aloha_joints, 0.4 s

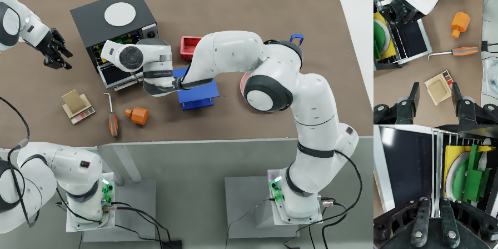R joints 44 33 16 -90 -56 144 -18, 464 259 118, 57 24 -79, 71 33 62, 15. L joints -17 -44 20 -139 -7 98 88, 335 406 291, 3 -34 -94, -100 -8 0, 45. Camera -317 18 1165, 42 0 -91, -2 -100 -1
[-0.290, -0.774, 0.346, -2.423, -0.116, 1.709, 1.539, 0.51, 0.767, 0.578, 0.283, -1.573, -0.970, 2.518, -0.315, 0.17]

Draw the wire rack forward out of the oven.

[-0.290, -0.774, 0.346, -2.423, -0.116, 1.709, 1.539, 0.51, 0.744, 0.613, 0.304, -1.544, -0.930, 2.520, -0.359, 0.17]
